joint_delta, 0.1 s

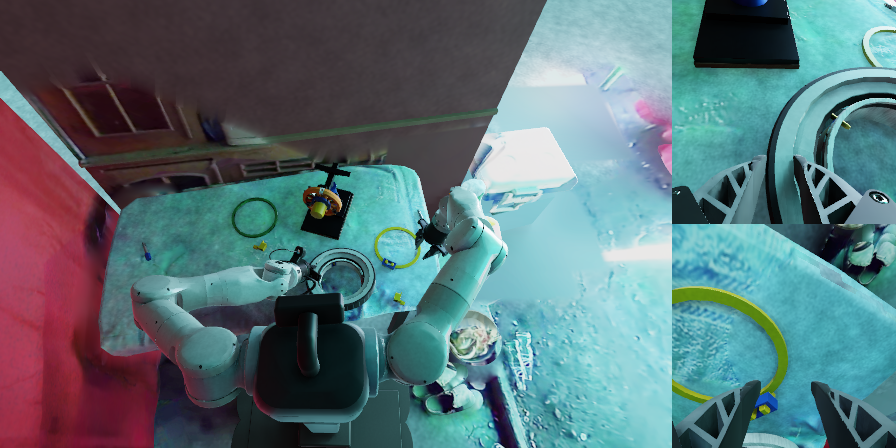R joints 10 -51 -71 -54 -134 41 -52, 424 -357 77, -14 30 -94, -90 -43 0, 42. L joints 30 -45 10 -112 -97 14 42, 396 19 65, 50 -39 -77, -46 -88 14, 21. Camera -169 -33 1320, 50 -3 -86, -5 -100 0

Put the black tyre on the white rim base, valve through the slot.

R500500500500500500500499 L509496515485542479527485
